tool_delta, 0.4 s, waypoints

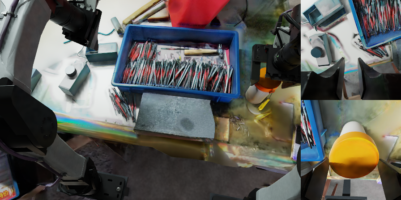R 308 575 325, 5 95 30, 99 0 -16, 86. L -211 476 421, 23 89 40, 88 -1 -48, 24. Camera 693, -7 90 44, 100 8 0

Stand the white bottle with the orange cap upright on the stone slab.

R503498516500503499501 L500500500500500500501
